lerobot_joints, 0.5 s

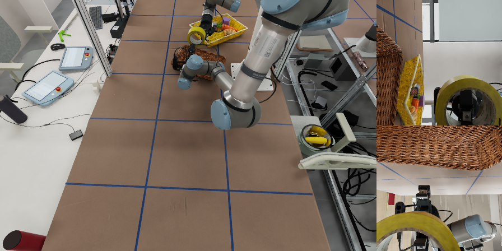R joints 24 -77 121 -190 257 14, 329 -97 231, 12 98 -18, -99 12 0, 22. L joints -31 -124 -89 -20 -242 67, 390 -24 190, -16 -99 -1, 0 -1 100, 88. Camera 384 1102 988, 2 -57 -82, -100 -3 -1
{"right_j1.pos": 24.0, "right_j2.pos": -77.2, "right_j3.pos": 121.3, "right_j4.pos": -189.5, "right_j5.pos": 257.4, "right_j6.pos": 13.8, "right_grip.pos": 26, "left_j1.pos": -30.6, "left_j2.pos": -124.4, "left_j3.pos": -88.9, "left_j4.pos": -19.9, "left_j5.pos": -241.8, "left_j6.pos": 66.9, "left_grip.pos": 100}

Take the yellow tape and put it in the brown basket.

{"right_j1.pos": 24.0, "right_j2.pos": -77.2, "right_j3.pos": 121.3, "right_j4.pos": -189.5, "right_j5.pos": 257.4, "right_j6.pos": 13.8, "right_grip.pos": 0, "left_j1.pos": -28.2, "left_j2.pos": -125.9, "left_j3.pos": -88.7, "left_j4.pos": -17.1, "left_j5.pos": -245.8, "left_j6.pos": 69.3, "left_grip.pos": 100}
